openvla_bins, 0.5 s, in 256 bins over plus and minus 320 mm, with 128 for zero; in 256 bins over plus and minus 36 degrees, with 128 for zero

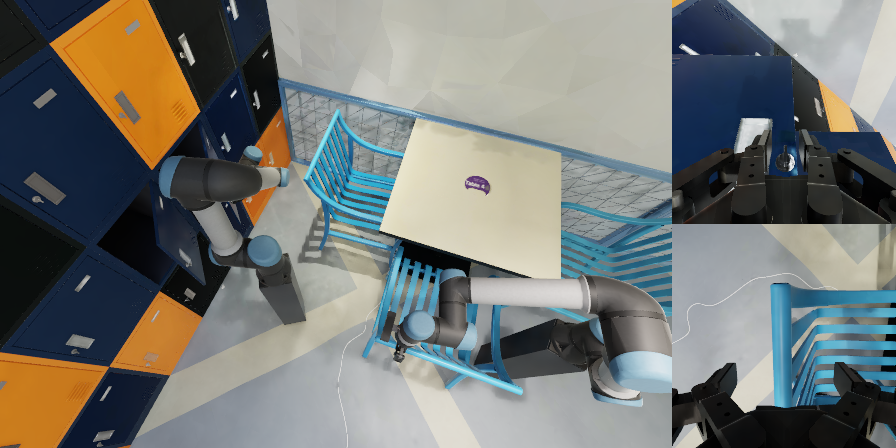R 224 411 1081, 0 49 87, 35 -81 46, 85. L -484 -122 1465, -49 59 64, 38 81 -46, 26. Camera 1270, 0 -49 -87

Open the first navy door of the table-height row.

128 128 128 128 128 128 255 133 121 121 127 128 128 119
